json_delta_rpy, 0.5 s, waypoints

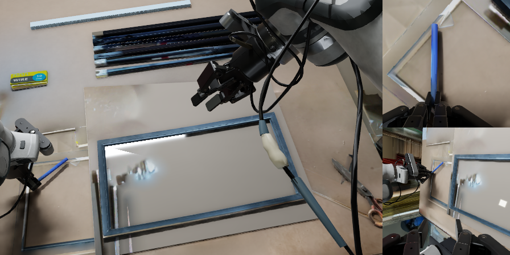R 479 -79 326, -6 71 -70, 9 -70 -71, 45. L 522 367 26, 3 -7 -100, -79 -62 2, 9. Camera -8 44 986, 54 -11 -83, -19 -98 0

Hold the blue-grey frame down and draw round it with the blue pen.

{"right": {"position": {"x": 0.0, "y": -0.3, "z": 0.0}, "rotation": {"roll": -0.1, "pitch": 0.0, "yaw": 0.1}}, "left": {"position": {"x": 1.9, "y": 5.4, "z": -5.7}, "rotation": {"roll": 0.7, "pitch": -0.4, "yaw": 0.2}, "grip": 0.00}}
